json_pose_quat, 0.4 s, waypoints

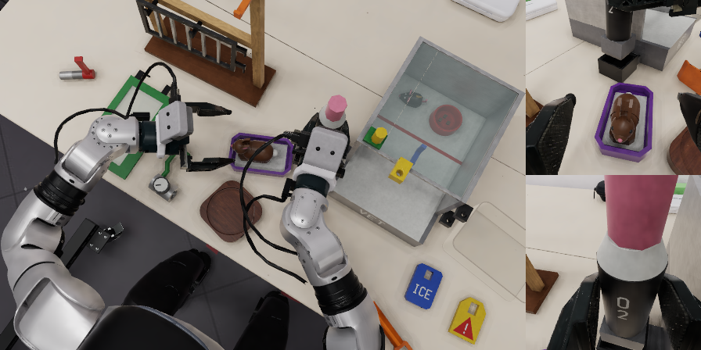R 418 9 132, 94 24 -24, 24 -97 0, 41. L 322 142 104, 58 -77 -26, -80 -60 0, 77. Camera 145 -36 849, 20 12 -97, 52 -85 0
{"right": {"position": [0.418, 0.009, 0.132], "rotation": [0.076, -0.783, -0.097, -0.610], "gripper": 0.041}, "left": {"position": [0.322, 0.142, 0.104], "rotation": [0.271, 0.710, -0.354, 0.546], "gripper": 0.077}}

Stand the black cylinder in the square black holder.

{"right": {"position": [0.418, 0.008, 0.117], "rotation": [0.076, -0.784, -0.097, -0.608], "gripper": 0.000}, "left": {"position": [0.323, 0.142, 0.104], "rotation": [0.270, 0.709, -0.354, 0.546], "gripper": 0.076}}
